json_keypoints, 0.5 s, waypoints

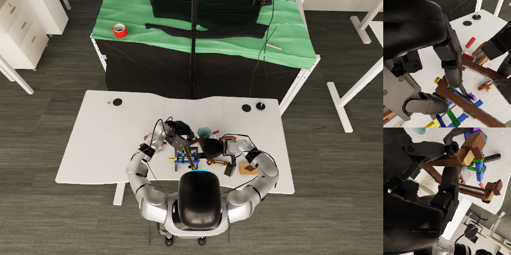R 273 -54 171, 35 25 -91, -35 93 12, 16, tips 4 72 129, 2 96 125, -44 44 62. L 296 45 211, -34 -8 -94, -46 88 9, 23, tips 17 -66 129, 16 -93 132, -33 -36 59. Camera -133 37 1129, 50 -3 -87, -1 -100 2
{"right": {"points": [231.9, -83.8, 279.7, 279.8, -70.9, 168.9, 267.2, -37.9, 173.1], "thumb": [4.1, 72.1, 129.1], "index": [2.4, 96.1, 124.8], "middle": [-43.6, 44.5, 62.1]}, "left": {"points": [336.1, 53.7, 323.1, 285.7, 63.6, 212.5, 305.4, 25.8, 208.5], "thumb": [16.6, -65.6, 129.4], "index": [16.1, -92.9, 131.8], "middle": [-32.8, -36.5, 59.0]}}

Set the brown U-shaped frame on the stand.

{"right": {"points": [241.3, -83.5, 285.7, 283.6, -56.6, 176.3, 274.6, -39.0, 178.9], "thumb": [4.1, 72.2, 129.1]}, "left": {"points": [336.0, 53.7, 323.1, 284.1, 66.7, 212.9, 307.0, 22.7, 208.2], "thumb": [16.7, -66.3, 129.2], "index": [16.2, -92.2, 131.6]}}
